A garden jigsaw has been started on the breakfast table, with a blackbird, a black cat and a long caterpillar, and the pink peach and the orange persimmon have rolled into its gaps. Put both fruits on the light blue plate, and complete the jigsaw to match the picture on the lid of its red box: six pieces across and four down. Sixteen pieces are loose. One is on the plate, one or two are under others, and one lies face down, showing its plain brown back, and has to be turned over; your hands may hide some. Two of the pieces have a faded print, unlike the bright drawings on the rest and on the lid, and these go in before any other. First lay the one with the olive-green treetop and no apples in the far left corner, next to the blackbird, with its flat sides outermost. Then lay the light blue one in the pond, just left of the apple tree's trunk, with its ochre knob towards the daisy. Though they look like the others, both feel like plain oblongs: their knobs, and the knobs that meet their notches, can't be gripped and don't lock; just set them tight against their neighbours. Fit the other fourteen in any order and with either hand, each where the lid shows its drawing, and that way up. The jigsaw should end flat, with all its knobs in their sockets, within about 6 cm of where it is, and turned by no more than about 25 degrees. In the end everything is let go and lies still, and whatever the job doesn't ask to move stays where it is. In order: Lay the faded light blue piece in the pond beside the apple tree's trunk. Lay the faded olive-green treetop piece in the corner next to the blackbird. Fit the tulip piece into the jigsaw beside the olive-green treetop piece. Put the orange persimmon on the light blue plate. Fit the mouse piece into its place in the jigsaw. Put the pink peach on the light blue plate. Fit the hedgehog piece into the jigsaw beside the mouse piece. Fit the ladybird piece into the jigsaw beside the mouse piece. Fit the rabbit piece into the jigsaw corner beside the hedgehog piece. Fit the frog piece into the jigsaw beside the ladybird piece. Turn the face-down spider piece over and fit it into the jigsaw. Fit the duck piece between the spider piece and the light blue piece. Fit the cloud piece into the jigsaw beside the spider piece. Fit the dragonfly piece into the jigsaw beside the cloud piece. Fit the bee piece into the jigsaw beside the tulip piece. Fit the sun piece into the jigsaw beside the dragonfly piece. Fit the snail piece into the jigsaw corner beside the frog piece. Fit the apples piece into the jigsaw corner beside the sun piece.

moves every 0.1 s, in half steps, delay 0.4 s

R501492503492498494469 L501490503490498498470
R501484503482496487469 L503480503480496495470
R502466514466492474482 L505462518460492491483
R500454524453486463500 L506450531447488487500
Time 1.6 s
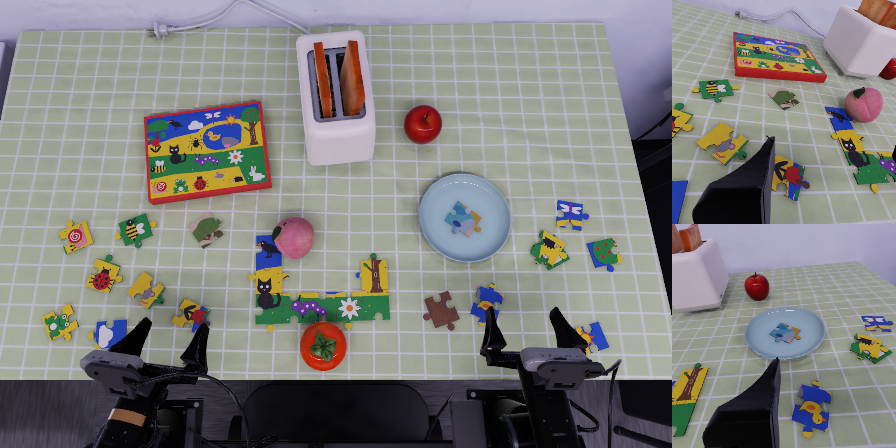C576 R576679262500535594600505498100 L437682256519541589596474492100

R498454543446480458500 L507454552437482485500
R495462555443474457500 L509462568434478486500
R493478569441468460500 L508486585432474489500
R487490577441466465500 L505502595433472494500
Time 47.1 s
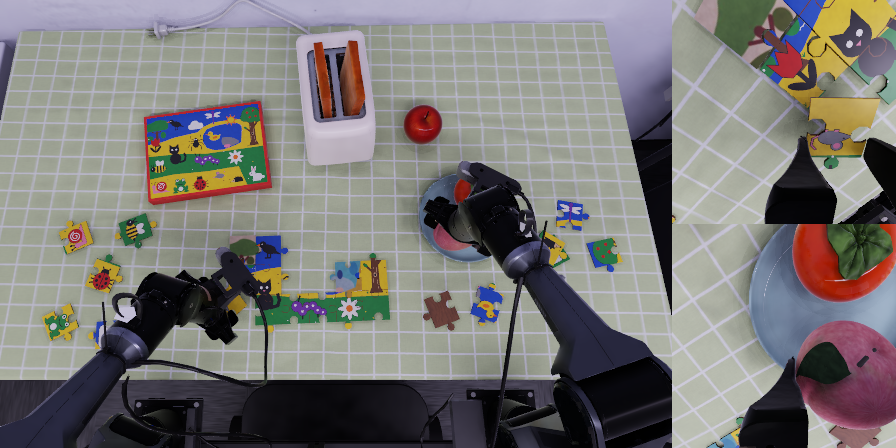C576 R557697299509599513587499450075 L451705262504600498561496421049

R505502498 L564490498513588501500
R504500500 L564490498512588503500
L564490498512586503500
L563490498511586505500
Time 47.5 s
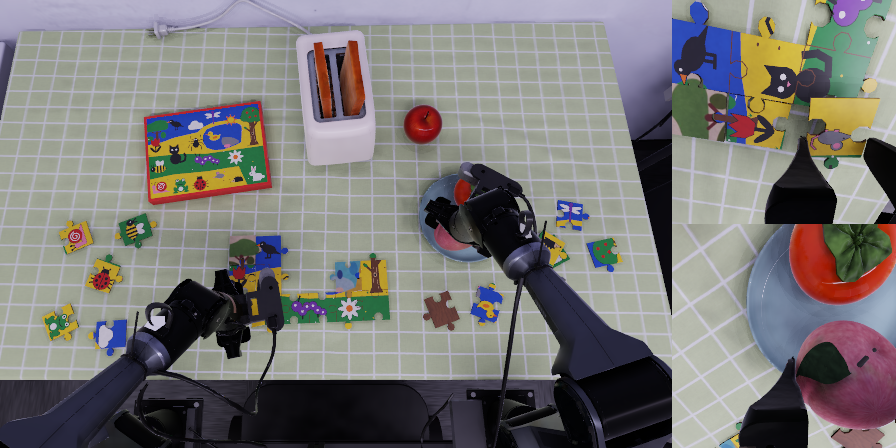C576 R558698299509599514586499449075 L460705259502600500517499401049

L563492496509584504500
L562492495509584504500
L581490491510608507500
L601490486510632511500
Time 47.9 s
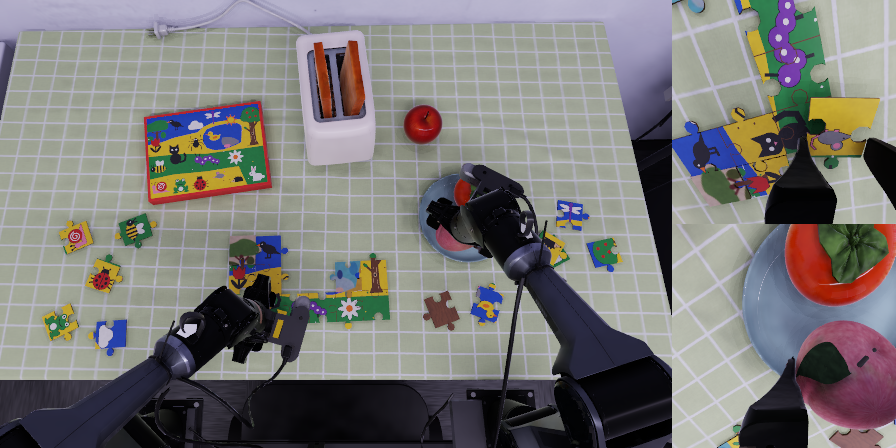C576 R559699299509599514586499449075 L470705258501600503470503405049

L599490486509628513500
L585490486508614512500
L558502489505580509500
L539512491504556506500
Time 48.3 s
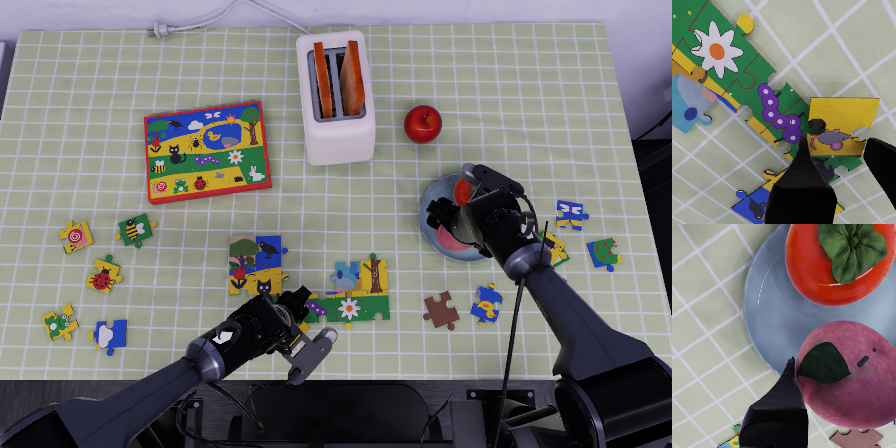C576 R559699299509599514586499449075 L481705256501600506427505432049

L521514497503532503500
L515510500504520500500
L514500504505512498500
L514494504504508495500
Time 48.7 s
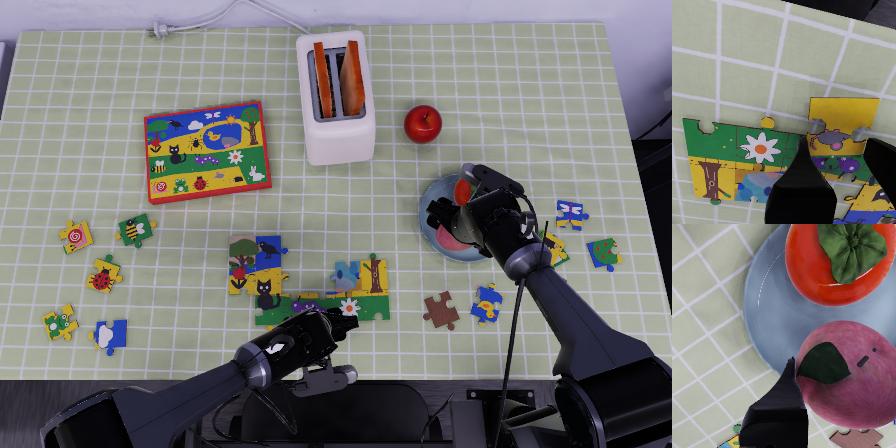C576 R559699299509599514586499449075 L494707254499600508402501482049

L510492502503506497500
L508490501503506497500
L506490501503506497500
L506490501503506497500
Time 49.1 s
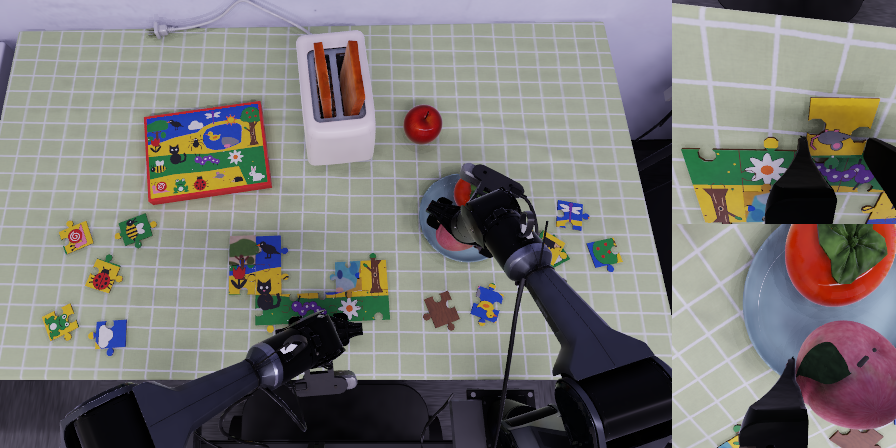C576 R559699299509599514586499449075 L495710253498600509400499491049

L506490501
L505490502
L504492502
L504494502
L502496501
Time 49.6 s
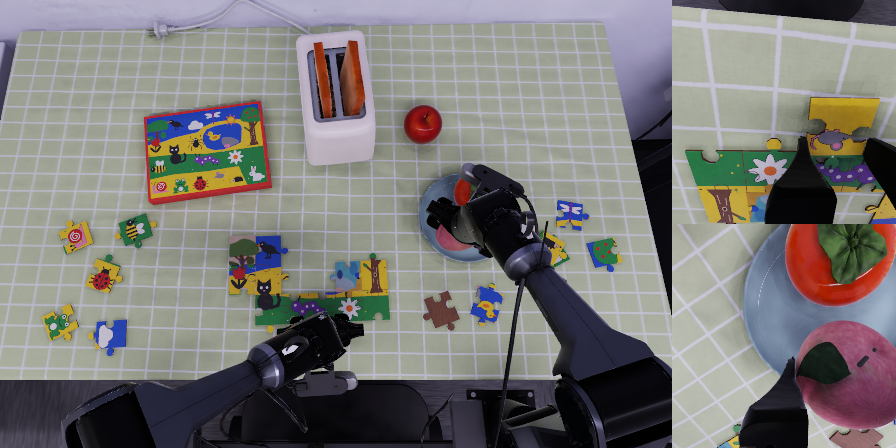C576 R559699299509599514586499449075 L495710253498600509400499493049

hold
hold
hold
hold
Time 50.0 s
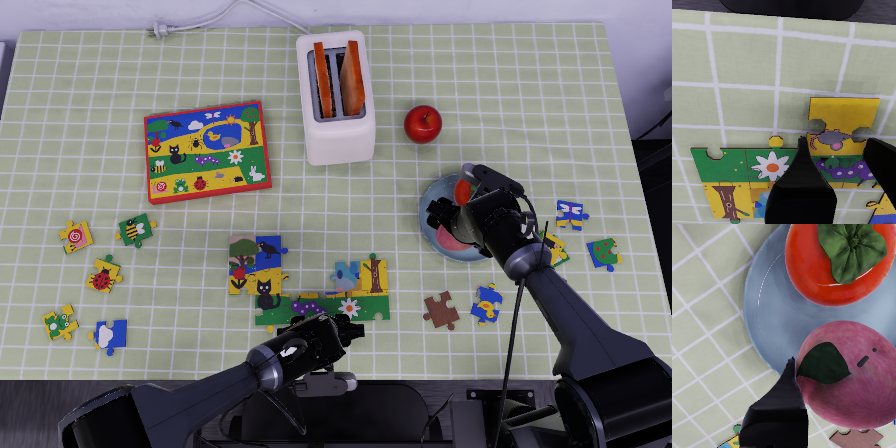C576 R559699299509599514586499449075 L496709253499599510400500494049

R500510500 L503504499
R500520500 L503506497
R500526500 L503508497
R500530500 L502508496
R500530500 L500510496
R500528500 L499510497
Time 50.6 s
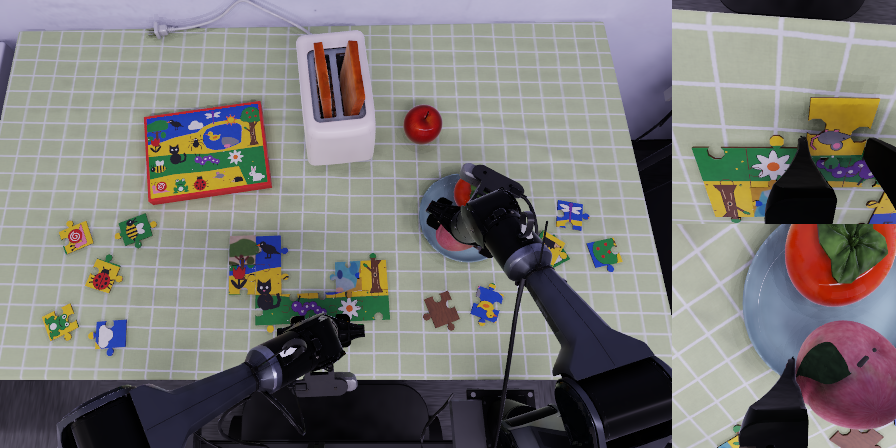C576 R559699299509599514586500449075 L496709253499599510400500494049

R500522500 L497510497
R500518500 L495512496
R499514497 L495512496
R499512497 L496510498
